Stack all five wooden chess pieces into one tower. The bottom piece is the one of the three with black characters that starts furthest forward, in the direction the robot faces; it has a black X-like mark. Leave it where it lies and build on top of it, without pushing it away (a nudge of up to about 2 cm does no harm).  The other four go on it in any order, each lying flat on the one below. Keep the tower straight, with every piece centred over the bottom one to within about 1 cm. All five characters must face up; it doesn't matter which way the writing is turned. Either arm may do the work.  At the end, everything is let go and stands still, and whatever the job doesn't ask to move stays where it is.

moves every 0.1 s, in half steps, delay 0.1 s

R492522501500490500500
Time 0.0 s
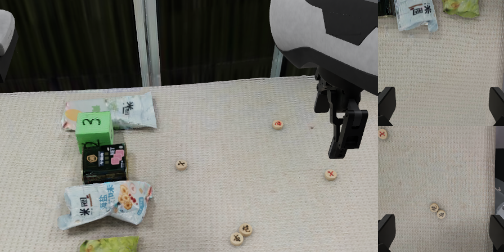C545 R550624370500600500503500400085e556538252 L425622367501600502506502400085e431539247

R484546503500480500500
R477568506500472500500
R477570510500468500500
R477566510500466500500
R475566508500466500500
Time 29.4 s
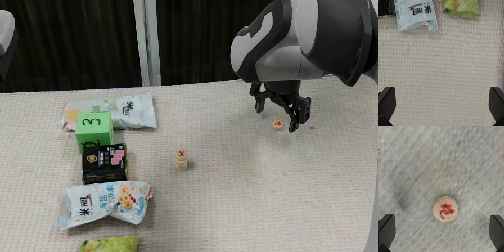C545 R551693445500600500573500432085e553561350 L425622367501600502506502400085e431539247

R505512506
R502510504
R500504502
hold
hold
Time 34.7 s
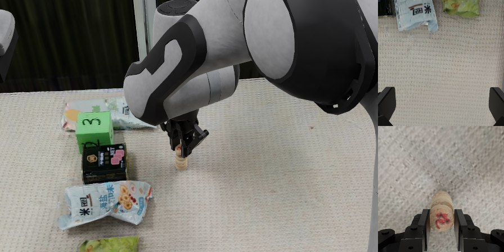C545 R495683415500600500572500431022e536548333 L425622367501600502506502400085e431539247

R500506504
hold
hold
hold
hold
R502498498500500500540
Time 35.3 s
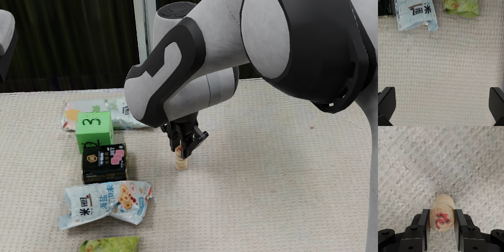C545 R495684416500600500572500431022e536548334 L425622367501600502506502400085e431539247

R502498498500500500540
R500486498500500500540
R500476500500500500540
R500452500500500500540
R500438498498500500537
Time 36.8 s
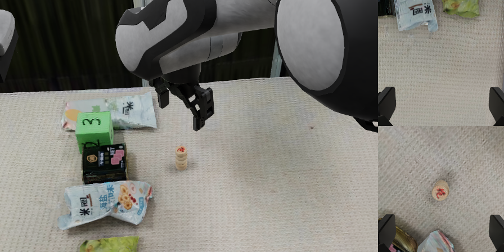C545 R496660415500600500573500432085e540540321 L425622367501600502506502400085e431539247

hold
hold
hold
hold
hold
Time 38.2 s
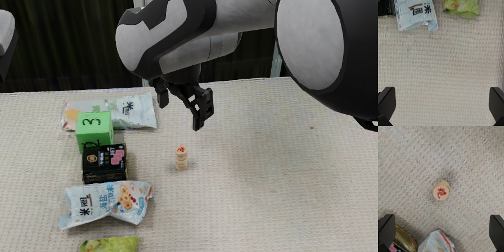C545 R495661415500600500573500432085e540540322 L425622367501600502506502400085e431539247

done
